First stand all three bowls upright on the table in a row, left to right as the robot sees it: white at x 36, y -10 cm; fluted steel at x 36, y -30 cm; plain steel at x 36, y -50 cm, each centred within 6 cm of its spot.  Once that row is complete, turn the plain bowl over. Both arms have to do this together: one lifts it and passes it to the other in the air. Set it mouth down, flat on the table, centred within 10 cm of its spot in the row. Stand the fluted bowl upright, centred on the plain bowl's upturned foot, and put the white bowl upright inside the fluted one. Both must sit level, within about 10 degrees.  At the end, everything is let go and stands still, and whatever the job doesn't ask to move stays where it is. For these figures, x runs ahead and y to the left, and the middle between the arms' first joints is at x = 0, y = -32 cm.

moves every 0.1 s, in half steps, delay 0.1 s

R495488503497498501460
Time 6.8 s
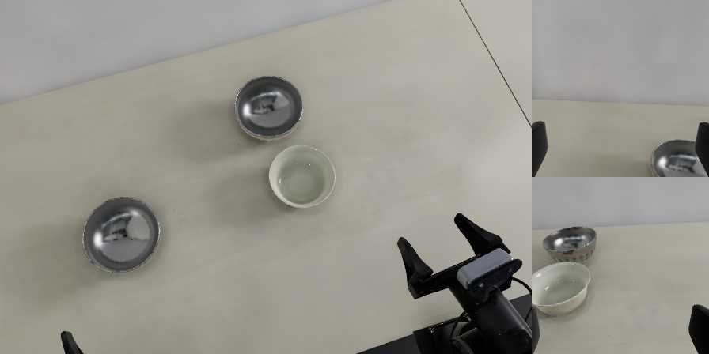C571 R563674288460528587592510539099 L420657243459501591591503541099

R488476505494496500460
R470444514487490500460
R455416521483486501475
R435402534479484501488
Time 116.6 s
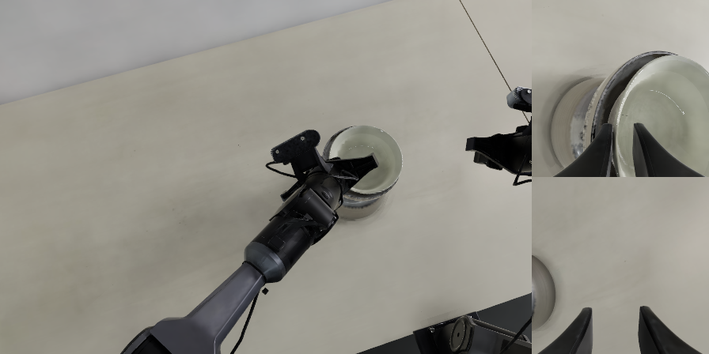C571 R592680319482594529597523487030 L530683317531574559583448522031

hold
L496502499
L496502499
L494502498
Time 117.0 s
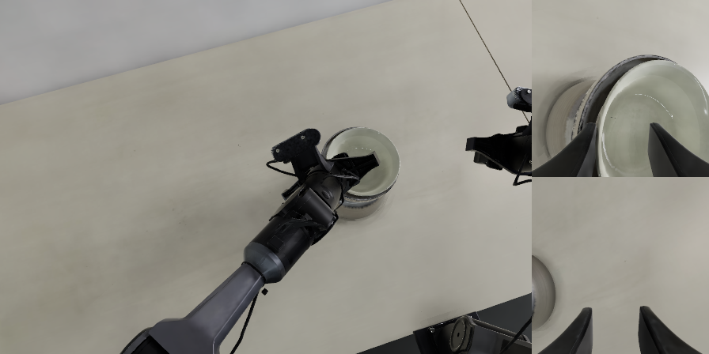C571 R592680319482594529597523487030 L530683317531574560583448521034

L494502498
L494502498
L490496491
L488490486
L480468470
L476452459
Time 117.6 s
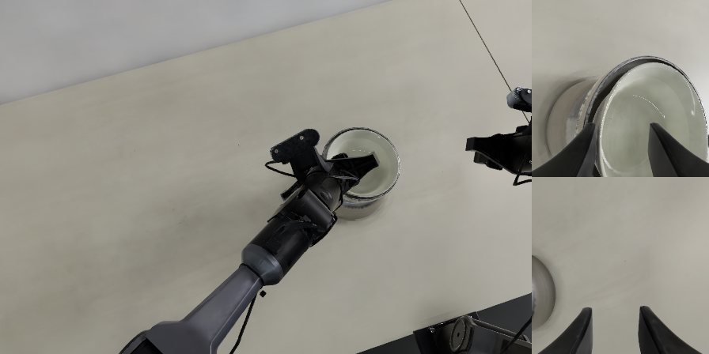C571 R592680319482594529597523487030 L529681316531574560582448521034

L470430450499500504527
L467416445499500504527
L471434453497500503513
L474456462496498505500
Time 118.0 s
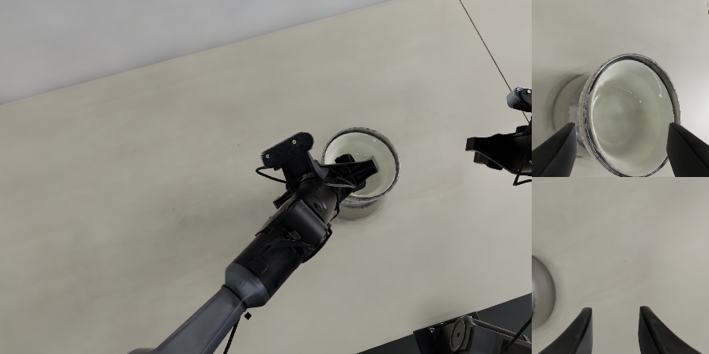C571 R592680319482594529597523487030 L525666309532572561582446520060

L483486476494500504500
L488504484494500504500
L491512489494500504500
L492512491496500505500
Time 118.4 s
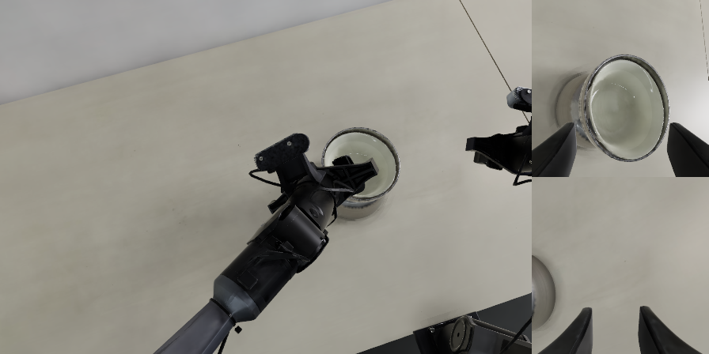C571 R592680319482594529597523487030 L524663307532572561582447521060

L494510492496500505500
L494508492
L494508494
L492508493
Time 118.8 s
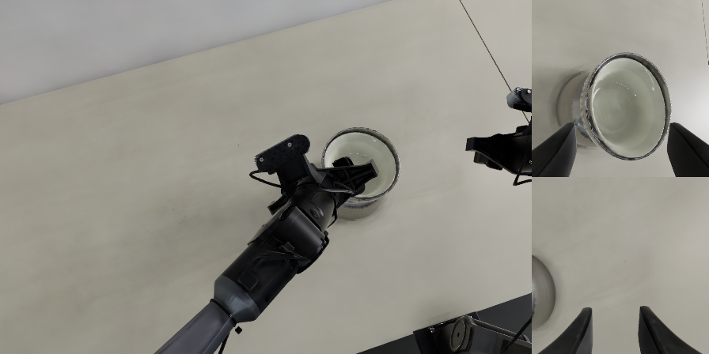C571 R592680319482594529597523487030 L524664307531573561582447521060

L494508494
L494508494
L494508494
L494508494
L494508494
L492508493
L491508495
L493506496
L495504496
L495504496
L495504496
L495504496
L495504496
L495504496
L495504496
L495504496
L495502496
L496502499
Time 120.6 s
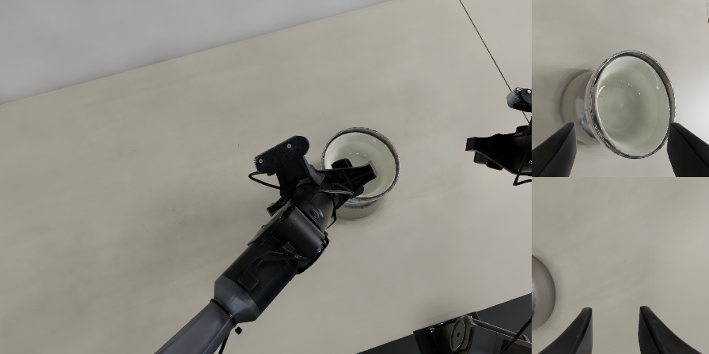C571 R592680319482594529597523487030 L523664306531574560583448522060

hold
hold
hold
hold
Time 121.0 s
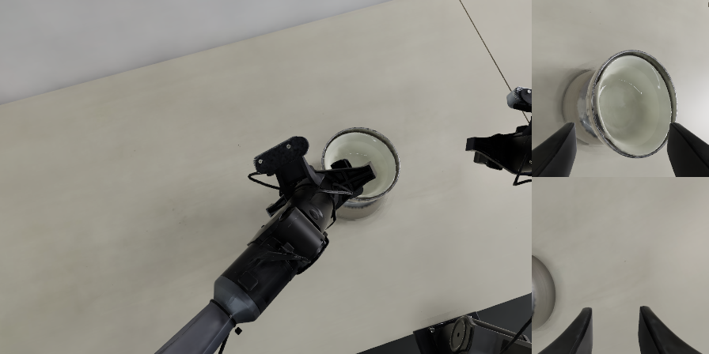C571 R592680319482594529597523487030 L523664306530574560583449522060

hold
hold
hold
hold
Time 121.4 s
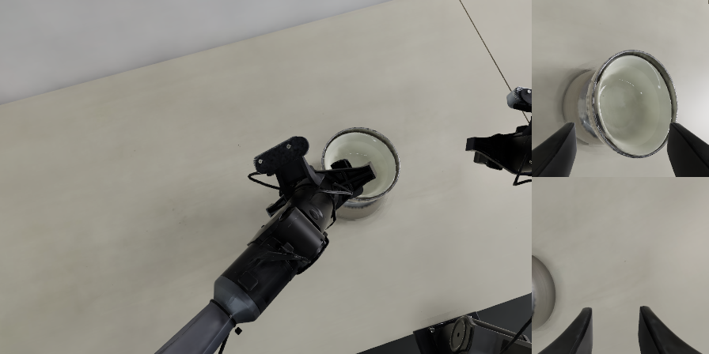C571 R592680319482594529597523487030 L523665306530574560583449522060

hold
hold
hold
hold
